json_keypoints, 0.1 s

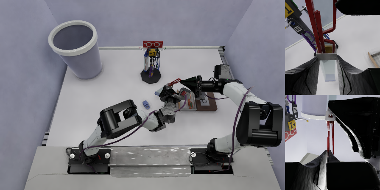R 315 -160 212, 25 91 -33, -97 22 -14, 3. L 325 -98 151, 98 -17 6, -12 -88 -46, 30. Camera -112 42 851, 49 0 -87, -1 -100 0
{"right": {"points": [285.2, -269.4, 251.8, 326.2, -162.6, 213.7, 304.3, -157.7, 210.5]}, "left": {"points": [207.0, -77.9, 143.5, 321.9, -120.4, 139.6, 328.1, -76.2, 162.6]}}

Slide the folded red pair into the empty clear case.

{"right": {"points": [287.8, -263.0, 237.3, 326.7, -157.3, 194.8, 307.3, -153.0, 192.3]}, "left": {"points": [206.0, -80.3, 145.0, 322.0, -112.5, 149.3, 324.8, -94.8, 158.3]}}
